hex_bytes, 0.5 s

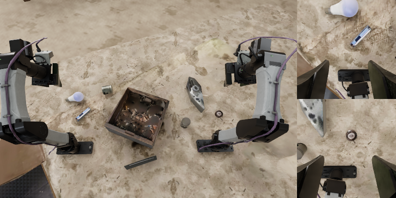R 416 650 417, 0 93 37, 100 -1 1, 76. L -479 636 412, 0 92 40, 100 0 0, 62. Camera 919, -1 89 46, 100 1 0

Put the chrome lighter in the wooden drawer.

56A862A778497BA7721FD6808FF9DA6F578FA7A4C8
